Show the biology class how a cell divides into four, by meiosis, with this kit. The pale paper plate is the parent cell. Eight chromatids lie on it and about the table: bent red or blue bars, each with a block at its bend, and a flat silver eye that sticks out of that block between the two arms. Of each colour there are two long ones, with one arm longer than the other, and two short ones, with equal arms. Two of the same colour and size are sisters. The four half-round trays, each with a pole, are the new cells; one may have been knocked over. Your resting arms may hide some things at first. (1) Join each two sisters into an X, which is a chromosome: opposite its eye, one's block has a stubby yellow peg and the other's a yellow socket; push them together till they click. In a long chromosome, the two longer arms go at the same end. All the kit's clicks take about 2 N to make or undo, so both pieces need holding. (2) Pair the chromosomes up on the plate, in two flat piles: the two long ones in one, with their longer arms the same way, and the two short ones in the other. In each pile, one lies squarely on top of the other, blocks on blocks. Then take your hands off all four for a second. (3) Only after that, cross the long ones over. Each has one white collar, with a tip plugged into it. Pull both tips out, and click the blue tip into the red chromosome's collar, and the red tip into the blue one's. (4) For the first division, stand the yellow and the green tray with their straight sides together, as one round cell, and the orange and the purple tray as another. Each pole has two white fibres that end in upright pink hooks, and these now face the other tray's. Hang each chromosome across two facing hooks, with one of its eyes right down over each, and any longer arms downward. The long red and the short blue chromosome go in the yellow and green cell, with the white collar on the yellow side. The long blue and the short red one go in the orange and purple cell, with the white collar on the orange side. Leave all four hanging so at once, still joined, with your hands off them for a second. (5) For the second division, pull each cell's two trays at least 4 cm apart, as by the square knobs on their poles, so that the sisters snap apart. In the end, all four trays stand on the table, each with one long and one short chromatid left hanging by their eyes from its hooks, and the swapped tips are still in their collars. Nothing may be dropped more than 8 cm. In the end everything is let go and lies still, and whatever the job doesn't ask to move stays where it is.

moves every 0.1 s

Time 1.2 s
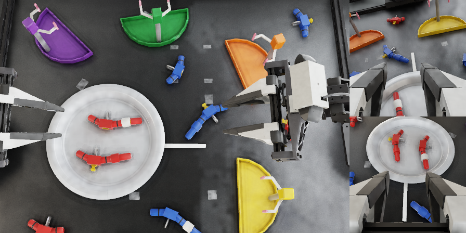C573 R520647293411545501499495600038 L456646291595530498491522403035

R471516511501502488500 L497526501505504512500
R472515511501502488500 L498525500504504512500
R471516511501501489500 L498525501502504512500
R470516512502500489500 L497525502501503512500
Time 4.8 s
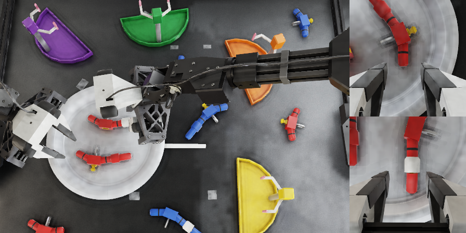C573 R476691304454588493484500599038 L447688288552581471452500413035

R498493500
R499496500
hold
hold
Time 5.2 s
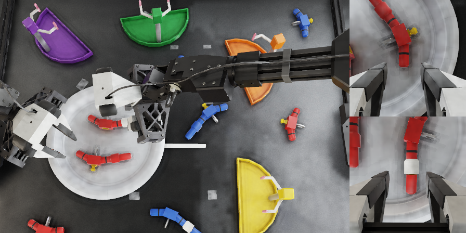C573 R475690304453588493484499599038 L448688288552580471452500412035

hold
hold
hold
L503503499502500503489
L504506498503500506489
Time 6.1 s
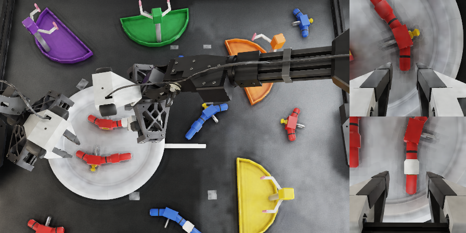C573 R475690304453588493483499599038 L450690288546585475453500412024

L505507496504501505500
L504505496503501504500
L502503497502502502500
hold
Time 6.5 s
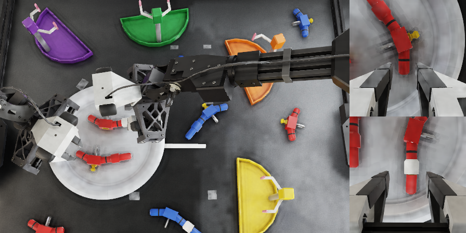C573 R475690304453588493483499599038 L451691287542588477452500412024

hold
hold
hold
hold
L501508499
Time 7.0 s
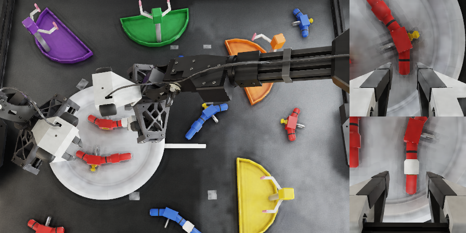C573 R475690304453588493483499599038 L451692287542588477452500412024

L501514499
L500514499
L498513499
L496513499
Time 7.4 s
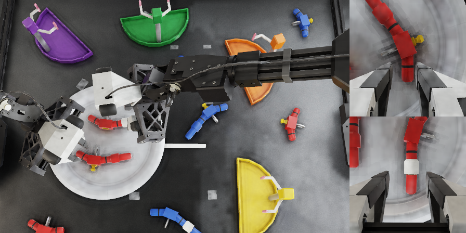C573 R475690304453588493483499599038 L453695287543587477452501412024

L496512498
L495512498
L495511498
L495509498
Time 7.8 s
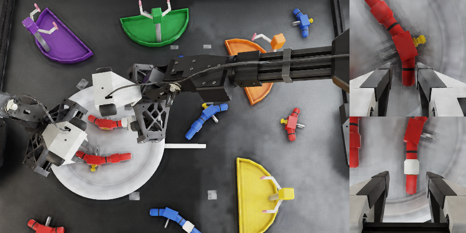C573 R475690304453588493483499599038 L454699287543587478452501412024

L494508498
L494508498
L494506498
L494504498
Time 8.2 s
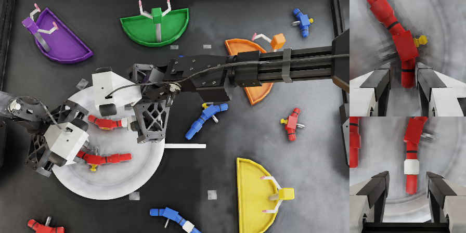C573 R475690304453588493483499599038 L454700287543587478453501412024

L493503498
L493503498
L495502498
L498500499
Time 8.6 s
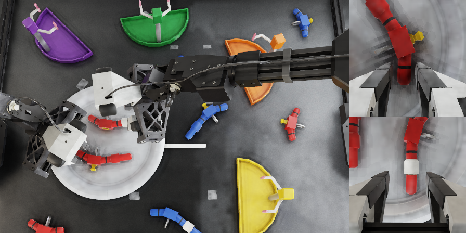C573 R475690304453588493483499599038 L452701287542588478452500412024

hold
hold
hold
hold
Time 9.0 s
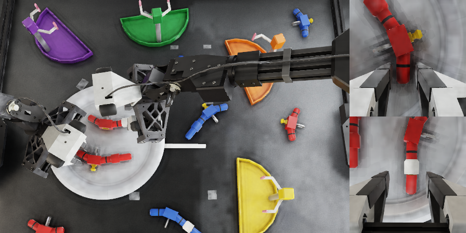C573 R475690304453588493483499599038 L452701286542588477452500412024

L501499500500499500477
L500500500500499500477
L501499501500500500487
L501499500500500499487
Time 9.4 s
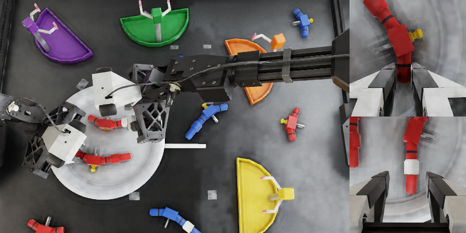C573 R475690304453588493483499599038 L452701286542588477453500412014

L501499501500500499487
hold
hold
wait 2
L500491501
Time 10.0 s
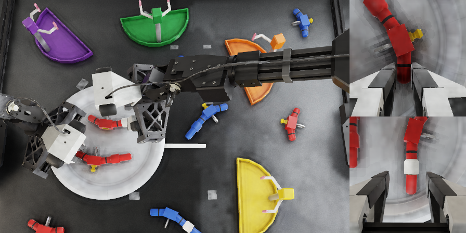C573 R475690304453588493483499599038 L452700286542588477453500412014

L500482500
L501476500501499500490
L502473500502498500490
L505473495502498499490
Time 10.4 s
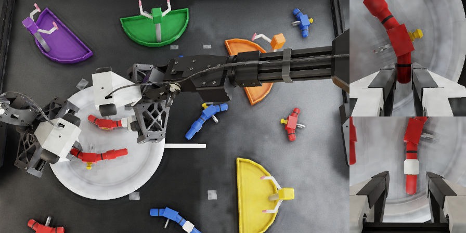C573 R475690304453588493483499599038 L451693286542588479458498409014

L506475490503498498490
L505480484502497498490
L507484481502497498490
L507488480502497498490
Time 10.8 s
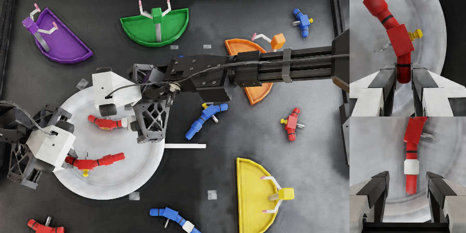C573 R475690304453588493483499599038 L450688280543589482464498407014

L508490479502497498490
L508492479502497498490
L508492478502497497490
L509493477502497497490
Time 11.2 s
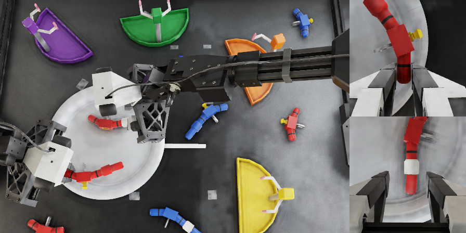C573 R475690304453588493483499599038 L450686274543589486472498404014

L509493476502497497490
L509494475502497497490
L508496474502497498490
L508497470502497498490
